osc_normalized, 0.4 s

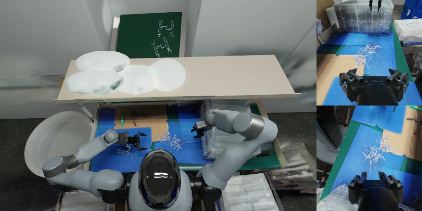R 362 -238 215, 3 29 -96, 95 28 12, 38. L 344 93 128, 9 -79 -61, -99 -11 0, 101. Camera -85 -7 1368, 52 1 -85, -1 -100 -2

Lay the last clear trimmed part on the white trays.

[0.127, 0.142, -0.669, -0.070, 0.121, 0.297, 0.28, 0.000, 0.000, 0.000, 0.000, 0.000, 0.000, -1.00]
